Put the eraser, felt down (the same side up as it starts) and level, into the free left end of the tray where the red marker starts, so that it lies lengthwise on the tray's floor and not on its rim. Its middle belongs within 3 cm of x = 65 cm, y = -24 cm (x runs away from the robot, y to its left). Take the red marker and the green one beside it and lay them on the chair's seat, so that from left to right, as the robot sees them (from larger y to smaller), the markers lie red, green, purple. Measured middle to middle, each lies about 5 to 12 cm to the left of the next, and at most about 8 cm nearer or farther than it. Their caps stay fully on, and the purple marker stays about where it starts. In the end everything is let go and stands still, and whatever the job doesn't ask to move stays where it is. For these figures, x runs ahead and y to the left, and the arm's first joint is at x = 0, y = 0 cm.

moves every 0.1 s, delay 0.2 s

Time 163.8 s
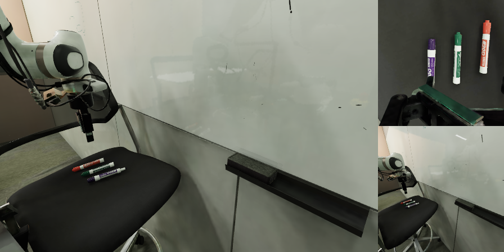C522 R409582415500600500445500584088e404438328

done
